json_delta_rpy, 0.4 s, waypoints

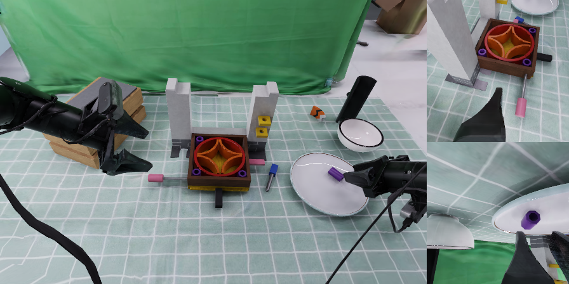R 359 -305 53, 56 43 -70, -61 80 1, 32. L 350 161 133, 19 -75 -64, -97 -24 0, 83. Camera 12 29 517, 69 -2 -73, 1 -100 3

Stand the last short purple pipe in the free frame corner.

{"right": {"position": {"x": 21.3, "y": 20.9, "z": -25.9}, "rotation": {"roll": 0.0, "pitch": -0.1, "yaw": 0.1}, "grip": 0.33}, "left": {"position": {"x": -0.1, "y": 0.1, "z": -0.2}, "rotation": {"roll": 0.1, "pitch": 0.0, "yaw": 0.0}, "grip": 0.83}}
